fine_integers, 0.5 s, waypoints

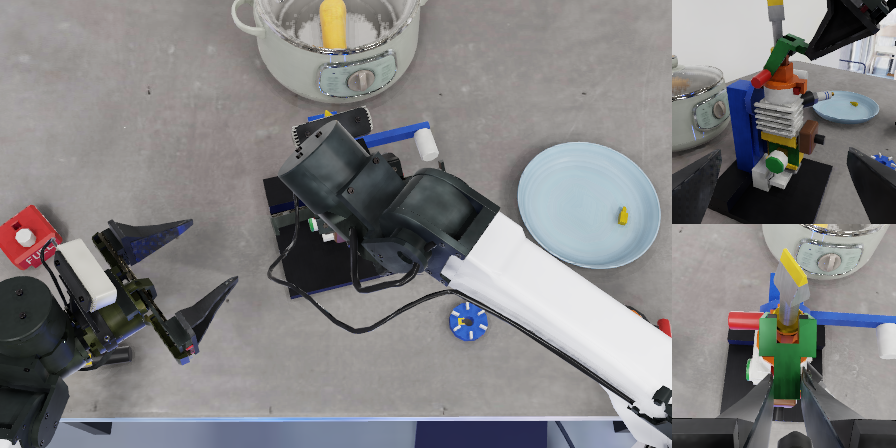R 329 -13 256, 64 11 -76, 25 -97 7, 16. L 264 137 221, 60 -79 -13, -80 -60 1, 80. Camera 2 6 878, 41 -1 -91, -2 -100 0
32883,-1300,25610,-28969,-4070,-10751,1568,26398,13659,22085,17929,-8788,15653,7959

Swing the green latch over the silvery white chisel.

35645,-552,28235,-29155,-3438,-9856,0,26365,13647,22120,17873,-8828,15671,7970
